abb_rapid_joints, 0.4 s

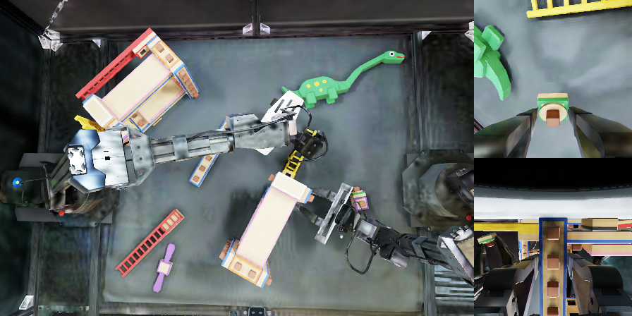R joints 32 26 59 62 -79 -4, -16 -105 53, 46 87 -17, -88 47 0, 31. L joints 12 39 -23 20 71 38, 184 -39 59, 34 0 -94, -79 55 -29, 30. Camera -6 5 862, 10 6 -99, 0 -100 -6
T_ROB_R: MoveAbsJ [32.2,26.4,58.9,61.5,-78.9,-3.6], vmax, fine, tool0;
T_ROB_R: g_MoveTo 30.9;
T_ROB_L: MoveAbsJ [12.3,39.3,-23.2,20.4,71.2,38.0], vmax, fine, tool0;
T_ROB_L: g_MoveTo 30.1;

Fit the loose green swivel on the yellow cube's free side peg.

T_ROB_R: g_MoveTo 0.0;
T_ROB_L: MoveAbsJ [11.3,36.4,-19.1,31.9,51.5,27.5], vmax, fine, tool0;
T_ROB_L: g_MoveTo 0.0;
